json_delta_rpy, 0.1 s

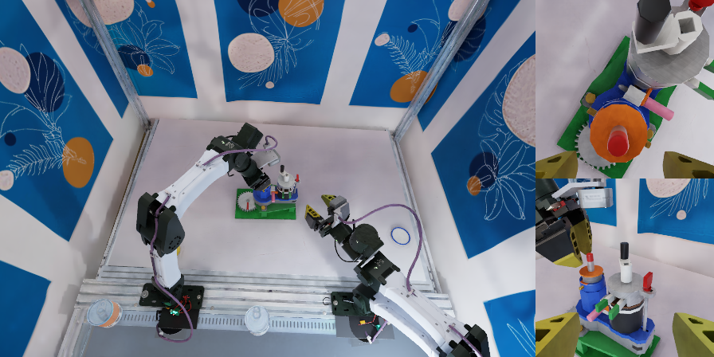R 236 -136 243, 80 59 -2, 59 -81 -1, 55. L 348 42 210, 23 -40 -89, -84 -55 3, 50. Camera -165 18 991, 55 0 -84, 4 -100 3

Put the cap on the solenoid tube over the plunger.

{"left": {"position": {"x": -5.6, "y": 11.4, "z": -2.4}, "rotation": {"roll": 1.4, "pitch": 1.4, "yaw": 1.3}, "grip": 0.60}}
